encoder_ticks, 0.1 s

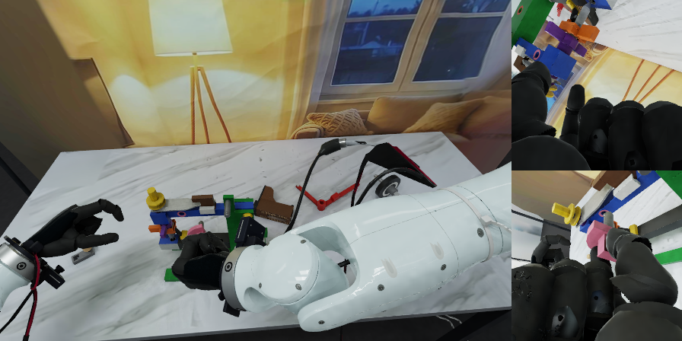R joints -3 -59 -22 -128 -102 -18 27, 349 92 264, 77 7 -64, 16 -98 8, 11, tips 21 -135 196, 28 -138 192, -1 -111 118, 8 -116 107, 22 -114 97. L joints -133 7 177 -93 0 -33 40, 419 282 220, 5 -96 -27, 100 3 6, 29, tips -14 137 198, -4 163 191, -10 125 107, -2 127 93, 8 125 80. Camera 77 -4 704, 72 -1 -70, -4 -100 -2
2010,1381,1799,593,883,1841,2354,11,21,-135,196,28,-138,192,-1,-111,118,8,-116,107,22,-114,97,539,2127,4067,988,2046,1674,2502,29,-14,137,198,-4,163,191,-10,125,107,-2,127,93,8,125,80

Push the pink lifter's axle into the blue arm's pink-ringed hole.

1978,1316,1781,660,816,1875,2364,0,21,-135,197,28,-139,192,-1,-111,118,8,-116,107,22,-114,97,539,2127,4067,988,2046,1674,2502,32,-14,137,198,-4,163,190,-10,125,107,-2,127,93,8,125,80
